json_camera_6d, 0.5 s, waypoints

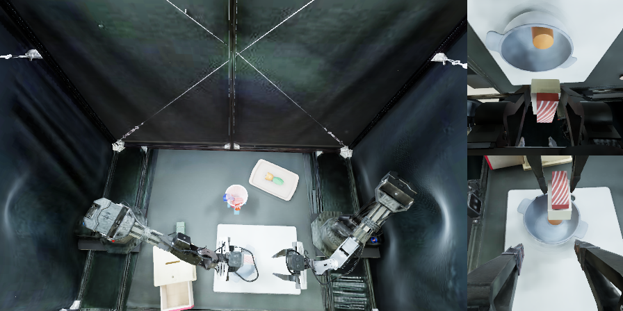R 152 403 967, -83 23 51, 1 -90 44, 50. L 23 405 1032, 69 30 66, 4 -92 38, 35. Camera 1241, 1 -42 -91
{"right": {"position": [0.152, 0.403, 0.967], "rotation": [-0.561, -0.368, -0.741, 0.014, -0.900, 0.436], "gripper": 0.050}, "left": {"position": [0.023, 0.405, 1.032], "rotation": [-0.719, 0.238, 0.653, 0.040, -0.924, 0.380], "gripper": 0.035}}

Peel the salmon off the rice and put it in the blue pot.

{"right": {"position": [0.152, 0.403, 0.969], "rotation": [-0.563, -0.362, -0.743, 0.015, -0.903, 0.430], "gripper": 0.051}, "left": {"position": [0.055, 0.420, 1.021], "rotation": [-0.668, 0.306, 0.679, 0.021, -0.904, 0.428], "gripper": 0.000}}
